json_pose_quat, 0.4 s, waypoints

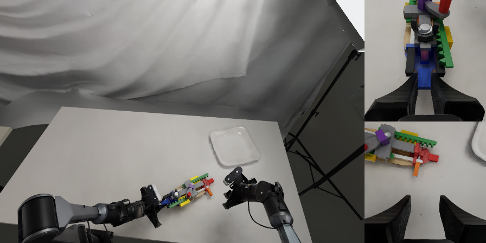R 223 -228 145, 31 30 -90, 69 -73 -1, 39. L 177 44 61, 40 -61 -69, -84 -55 -1, 18. Camera -70 -37 919, 64 3 -77, 9 -100 3
{"right": {"position": [0.223, -0.228, 0.145], "rotation": [0.087, -0.907, -0.358, -0.203], "gripper": 0.039}, "left": {"position": [0.177, 0.044, 0.061], "rotation": [0.185, 0.807, -0.439, 0.350], "gripper": 0.018}}

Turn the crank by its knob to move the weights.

{"right": {"position": [0.223, -0.228, 0.146], "rotation": [0.087, -0.907, -0.360, -0.202], "gripper": 0.040}, "left": {"position": [0.174, 0.052, 0.045], "rotation": [0.209, 0.789, -0.424, 0.394], "gripper": 0.000}}
